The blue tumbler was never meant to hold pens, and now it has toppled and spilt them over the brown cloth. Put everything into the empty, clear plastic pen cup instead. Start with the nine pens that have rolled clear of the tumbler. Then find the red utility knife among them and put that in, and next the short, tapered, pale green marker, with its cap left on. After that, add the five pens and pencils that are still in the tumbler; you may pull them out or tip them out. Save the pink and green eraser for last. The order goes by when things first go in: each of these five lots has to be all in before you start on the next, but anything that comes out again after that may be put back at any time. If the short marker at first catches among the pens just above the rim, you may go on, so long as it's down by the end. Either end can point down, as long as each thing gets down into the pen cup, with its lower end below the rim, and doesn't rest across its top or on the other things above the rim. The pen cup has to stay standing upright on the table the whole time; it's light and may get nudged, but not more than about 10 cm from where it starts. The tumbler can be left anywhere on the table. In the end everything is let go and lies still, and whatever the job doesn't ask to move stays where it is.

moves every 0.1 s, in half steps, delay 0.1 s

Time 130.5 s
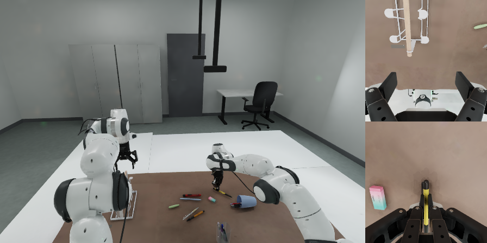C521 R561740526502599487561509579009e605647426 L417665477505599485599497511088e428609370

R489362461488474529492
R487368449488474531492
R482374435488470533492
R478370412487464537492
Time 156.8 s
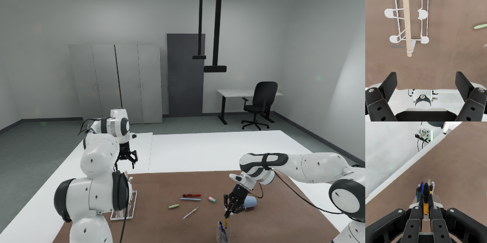C521 R554706434444568452433497574010e637606369 L417665477505599485599497511088e428609370

R495552486
R497544486
R499534488
R499528490
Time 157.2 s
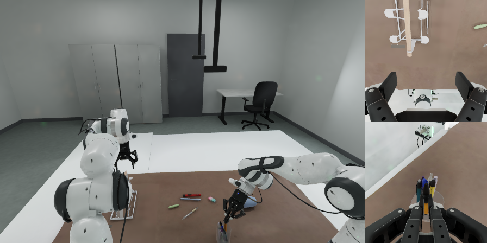C521 R553712433444567452433497574010e635606372 L417665477505599485599497511088e428609370

R499526490
R497526492
R497528490
R499530490
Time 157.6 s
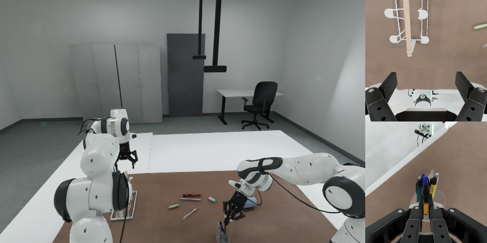C521 R553715433444567452433497574010e635606373 L417665477505599485599497511088e428609370

R499526490
R499518492504500504514
R499512492504500504512
R499510492506500502512
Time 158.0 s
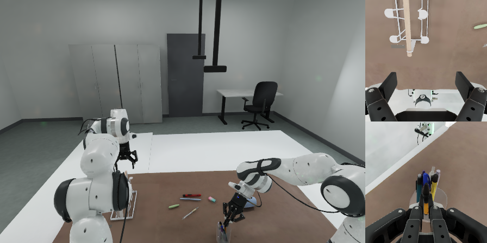C521 R553717433444567452433497574014e634606374 L417665477505599485599497511088e428609370

R499508492506500502505
R499508492
R501506492
R503504492
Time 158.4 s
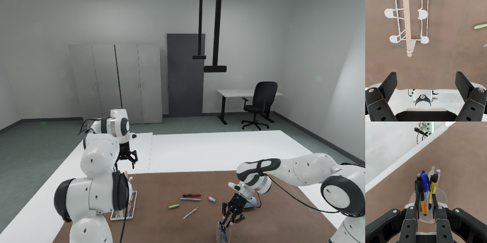C521 R552718433443568453433495574022e634606374 L417665477505599485599497511088e428609370

R504498496
R504494498
R502492498
R502492498
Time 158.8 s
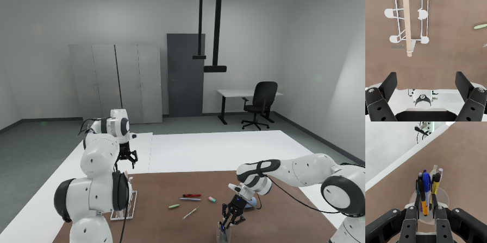C521 R553719432443568453433495574022e634606374 L417665477505599485599497511088e428609370

R502494498
R502496498
hold
hold
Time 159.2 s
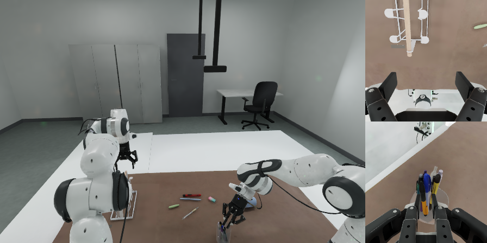C521 R553718432443568454433494574022e635606373 L417665477505599485599497511088e428609370

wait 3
R507480509
R515460515
R516440523507500488500
R514426529516500475500
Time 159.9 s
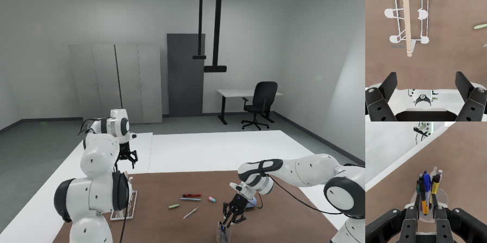C521 R553717433442568455434493574022e636606371 L417665477505599485599497511088e428609370

R500430536525500464500
R483436537531498456500
R461454545535498452500
R446470552535498452500
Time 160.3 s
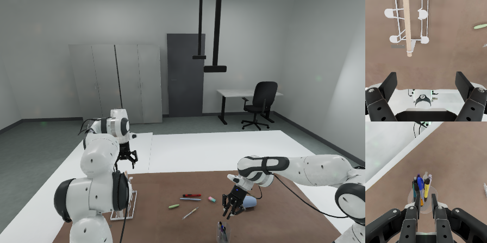C521 R553707437452580464434494574022e638606365 L417665477505599485599497511088e428609370

R432486559535500452500
R425498567533500454500
R438508560522500465500
R431518565520498467506
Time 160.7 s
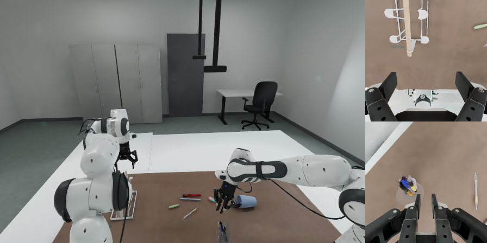C521 R544702442470594481433494574022e635606364 L417665477505599485599497511088e428609370

R427526573520500465506
R431526569520500469506
R417530568520500469500
R415536570522500467500
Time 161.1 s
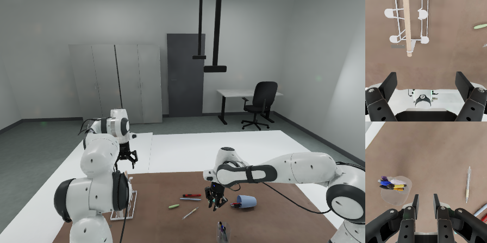C521 R536704448484598491433496574028e628607371 L417665477505599485599497511088e428609370

R419536569520500469500
R415542570522500469505
R415548572522500467505
R423546569520502469505
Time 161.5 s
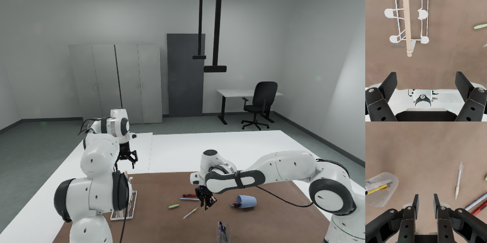C521 R526708454498600503432496573030e620610382 L417665477505599485599497511088e428609370

R421552569520502467500
R423558571522502465500
R429556567522504469500
R431564567524504468500
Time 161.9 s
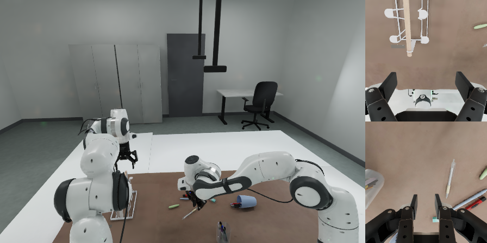C521 R517714460513598514431498573033e609617392 L417665477505599485599497511088e428609370

R433570572528504466500
R445562566526504470500
R448566561526504470500
R456566559528504470500
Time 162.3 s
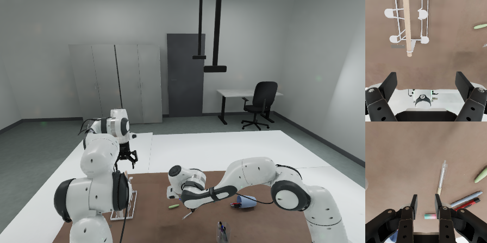C521 R509723465526593525431500573033e596627398 L417665477505599485599497511088e428609370

R462560556528506470500
R471558548522506477500
R477552543517504485500
R485544541513504489500
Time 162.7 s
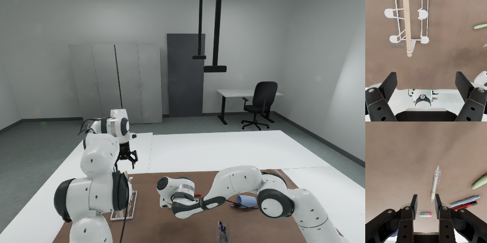C521 R505731467537587533432501573033e586637400 L417665477505599485599497511088e428609370

R493534540511504491500
R496528536511504493500
R496526532511504493500
R496528530511502493500
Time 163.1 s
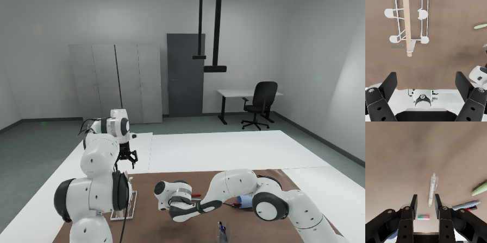C521 R504735469539585535432502573033e582641400 L417665477505599485599497511088e428609370

R494528528511502493500
R494528530511502493500
R496522530508502495500
R496518530508504495500
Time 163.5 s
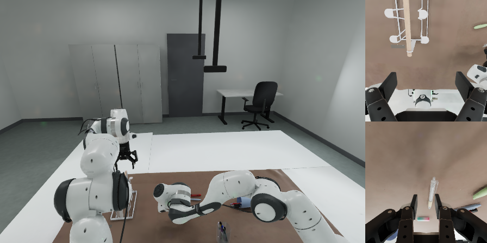C521 R504738469540584536432502573033e581642401 L417665477505599485599497511088e428609370

R498512530508504495500
R498510528508504497500
R498510528508502497500
R498512526508502495500
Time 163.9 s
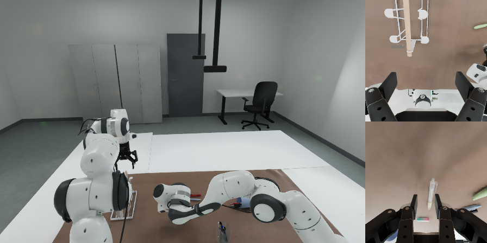C521 R504738470541584536432501573033e581643401 L417665477505599485599497511088e428609370

R496512524506502496500
R495510516
R493504510
R496496504
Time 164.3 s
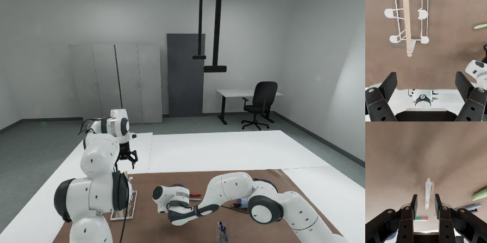C521 R504740473543582538433501574033e579646402 L417665477505599485599497511088e428609370

R498492498
R500492496
R500496494
R502498496
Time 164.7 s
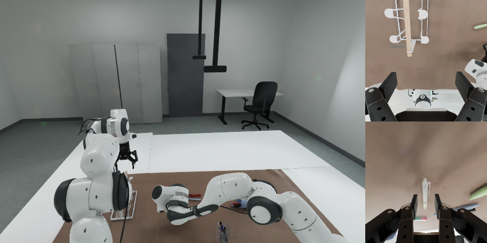C521 R503740473542582538433500574033e579647402 L417665477505599485599497511088e428609370

R504498498
R504498498
R504498498
R504498498
R504498498
R504498498
R504498498
R504498498
R504498498
R504498498
R504498498
R504500498
hold
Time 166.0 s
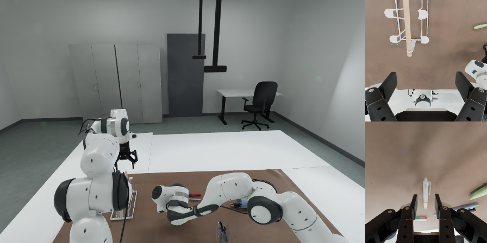C521 R503740473542582538433500574033e579647402 L417665477505599485599497511088e428609370

hold
hold
hold
hold
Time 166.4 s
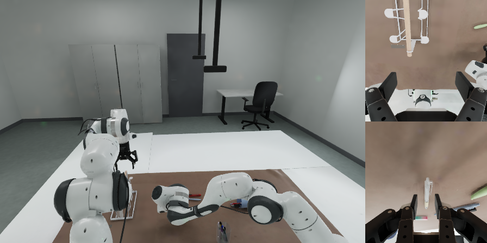C521 R503740472543582538433500574033e579646402 L417665477505599485599497511088e428609370

R500510502
R498516502
R498522502
R496522502
R496524502
R496526502
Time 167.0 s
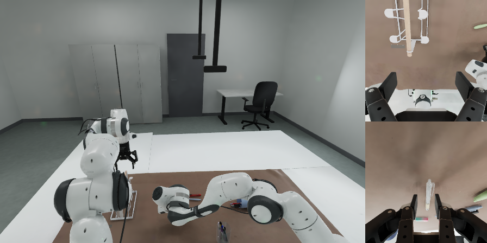C521 R504741472543582538433501574033e579646402 L417665477505599485599497511088e428609370

R496528500
R496524502
R494518504
R492514505
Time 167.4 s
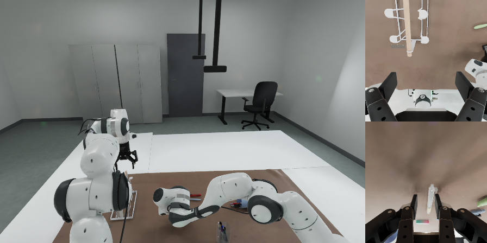C521 R505743472543582538432502574033e579646402 L417665477505599485599497511088e428609370

R492510505
R490510505
R492510505
R492510505
R494510504
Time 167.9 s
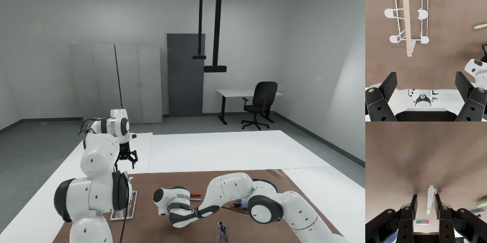C521 R505744472543582538433501574033e579646402 L417665477505599485599497511088e428609370

R496508504
R496504504
R496504502
R496504502
R496504502
R496504502
R496504502
R496504502
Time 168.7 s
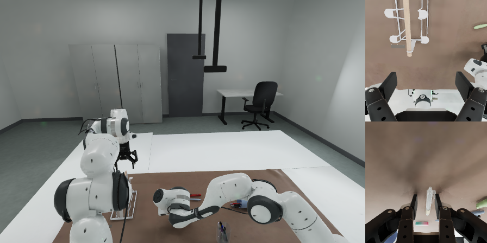C521 R504744472542582538433500574033e579647402 L417665477505599485599497511088e428609370

hold
hold
hold
R502502496
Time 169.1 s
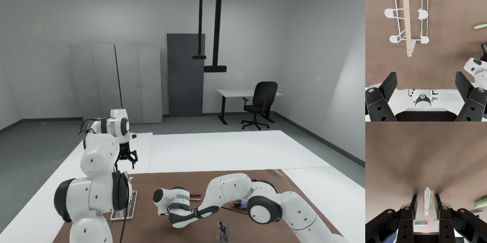C521 R504744473542582539433500574033e579647403 L417665477505599485599497511088e428609370

R502502496
R502502496498500498467
R502502496498500498467
R502502496498500498467
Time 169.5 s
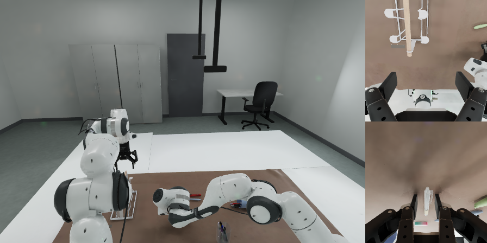C521 R503744473542582539433499574025e579647403 L417665477505599485599497511088e428609370

R504504494498500498483
R505504492498500498492
R505504492498500498492
R505504492498500498492
R505504492
R505504492
R505504492
R505504492
R505488492
R505474492496500500492
R509432489492500505492
R513390487487500511492
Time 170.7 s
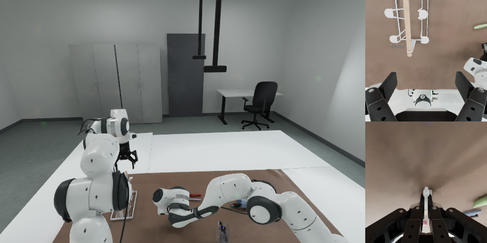C521 R503744473542582539433499574008e579647403 L417665477505599485599497511088e428609370

R522350477479500521492
R534324468472500526492
R540358469477498520492
R555366458477498520492
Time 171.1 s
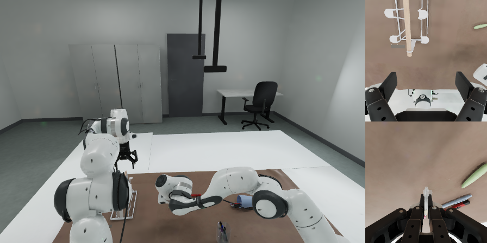C521 R502728474533589532433498575008e585640403 L417665477505599485599497511088e428609370

R564374446474498524492
R571368435470496530492
R583354432470496534492
R574388443478496525492
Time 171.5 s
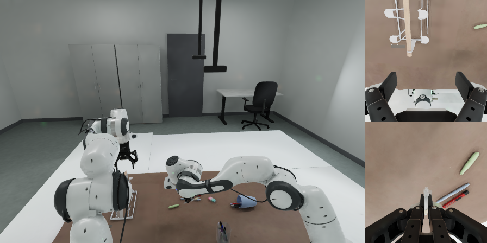C521 R506711470521596520434499575008e596628400 L417665477505599485599497511088e428609370

R583394436478496525492
R585400424476496528492
R594398414471496536492
R608390413469498540492
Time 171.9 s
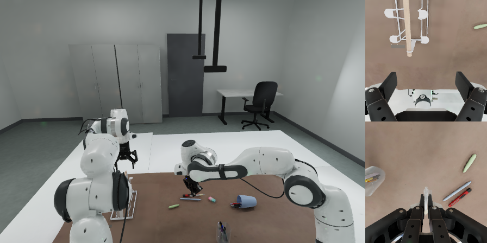C521 R514695464507600507433500575008e609617393 L417665477505599485599497511088e428609370

R593418428480498529492
R595432426482500529492
R594444418478500531492
R596450414471500536492
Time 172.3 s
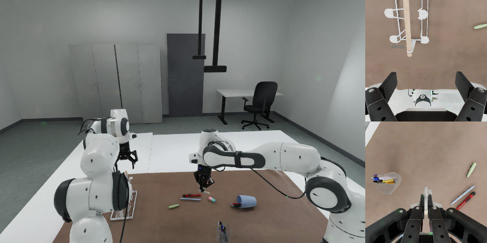C521 R525682457491599493433499574008e622610382 L417665477505599485599497511088e428609370

R606452417471500538492
R589462428478500529492
R585472426478500531492
R578480421476500534492
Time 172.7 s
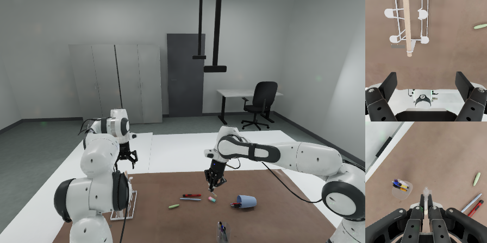C521 R536676450475595479433499574008e630606372 L417665477505599485599497511088e428609370

R563486432480500529492
R565492436478500531492
R557494436478500533492
R548496439480500531492
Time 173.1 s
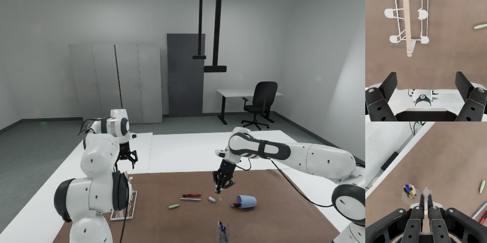C521 R543675444463587469433498574008e635606366 L417665477505599485599497511088e428609370

R546502445480502531492
R540502449480502531492
R534502450480502529492
R529500456484502525492
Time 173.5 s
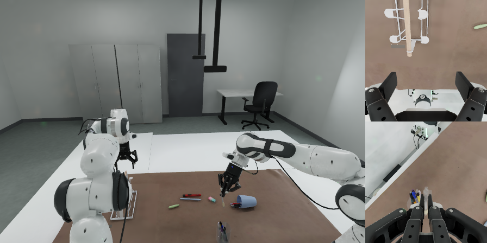C521 R548677441453579460433498575008e638605364 L417665477505599485599497511088e428609370

R523500459489502521492
R519498461491500519492
R515500463491500519492
R514500465491502519492
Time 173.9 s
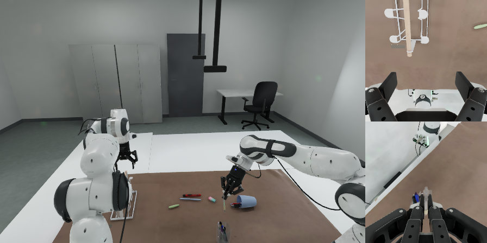C521 R550680439448573455434498575008e638605364 L417665477505599485599497511088e428609370

R514498469493502518492
R512494471495502514492
R510488473495502512492
R508484474497502510492
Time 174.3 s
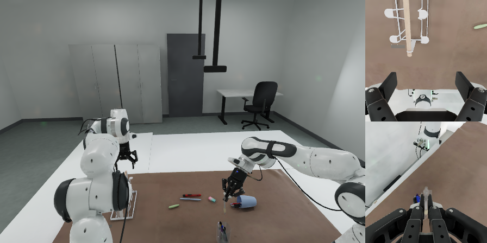C521 R551681438445569453434498575008e639605365 L417665477505599485599497511088e428609370

R508484474497502510492
R508484474497502510492
R510486477499502508492
R509488483
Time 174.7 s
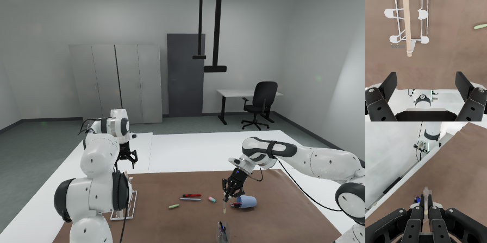C521 R550681437443567452434497575008e639605364 L417665477505599485599497511088e428609370

R507492486
R505496492
hold
R498504504
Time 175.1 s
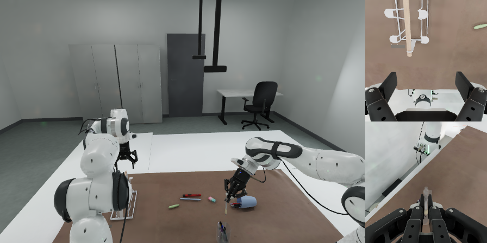C521 R552679434442566453434495575008e641606360 L417665477505599485599497511088e428609370

R495504508
R495504508
R495504508
R495504508
R495504508
R495504508
R495502508
R496502506
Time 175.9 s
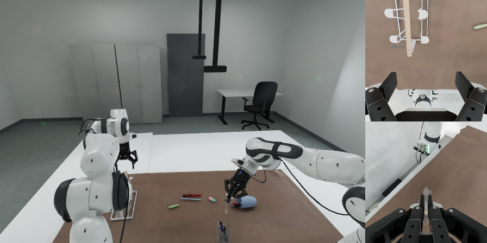C521 R552679434442567453435496576008e641606360 L417665477505599485599497511088e428609370

R496500506
R498498504
R498496504
R498494502
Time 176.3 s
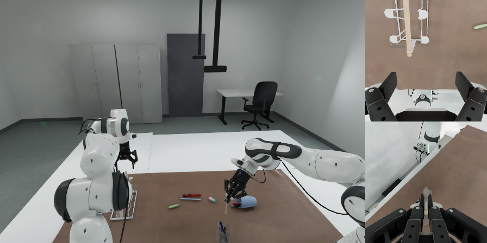C521 R552680435442566453435496576008e641606360 L417665477505599485599497511088e428609370

R498496500
hold
hold
hold
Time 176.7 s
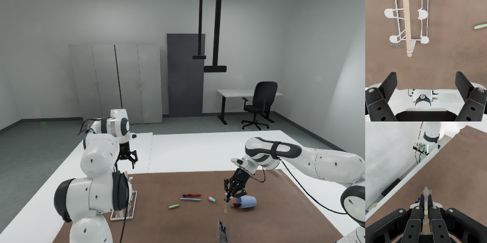C521 R551679435441567454435495576008e640606361 L417665477505599485599497511088e428609370

hold
R500520496498498502492
R500540496496496506492
R500568496496498506492
R502592496
R504590496
R502594494
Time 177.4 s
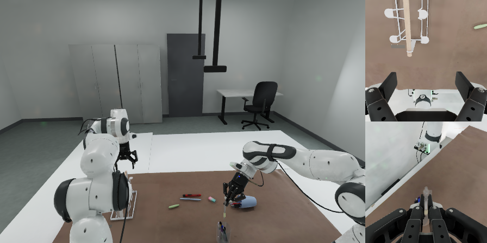C521 R551688435441564451433496574008e639606365 L417665477505599485599497511088e428609370

R501592490
R499582488
R497578486
R495570486
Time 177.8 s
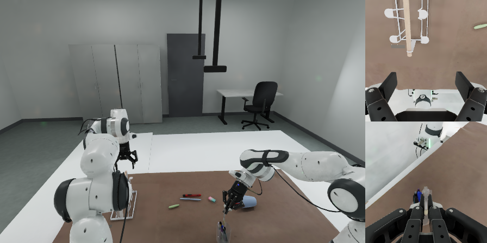C521 R551700435441564451434496575008e636606369 L417665477505599485599497511088e428609370

R495562486
R497554488
R497546488
R499536490
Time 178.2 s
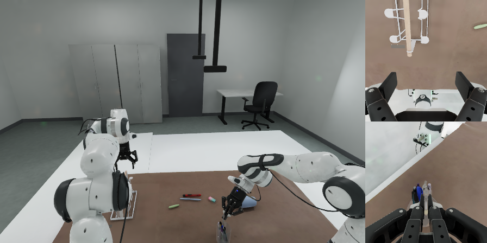C521 R550708434441563451434496575008e635606373 L417665477505599485599497511088e428609370

R499530490
R501528490
R501528492
R501530490
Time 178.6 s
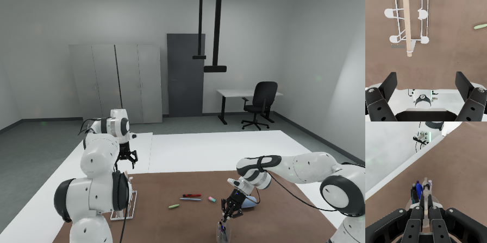C521 R550712434441563451434496575008e634606374 L417665477505599485599497511088e428609370

R501530490
R501524490
R501518492504500498514
R501512492504500498512
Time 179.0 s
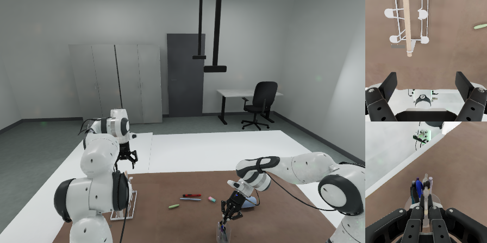C521 R550715434441563451434496575008e633607375 L417665477505599485599497511088e428609370

R501510492504500498512
R501510492
R503508492
R503508492
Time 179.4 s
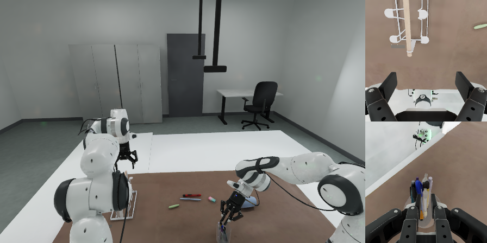C521 R550715434441564451433496575020e633607376 L417665477505599485599497511088e428609370

R505504492
R504500494
R504496496
R502494498
